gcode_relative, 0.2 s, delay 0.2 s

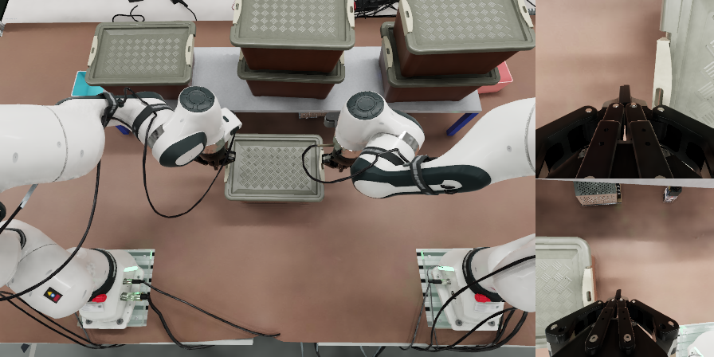R 296 -167 133, 1 -6 -100, -3 -100 6, 0. L 308 210 135, -3 7 -100, -4 -100 -7, 1. Camera -43 32 1036, 32 2 -95, 0 -100 -3

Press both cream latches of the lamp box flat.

T1 G91 G1 X-0.1 Y-0.1 Z0.8 A0.2 B0.0 C0.0 S0.5
T2 G91 G1 X0.2 Y-0.7 Z-1.2 A-0.1 B0.2 C-0.1 S0.0
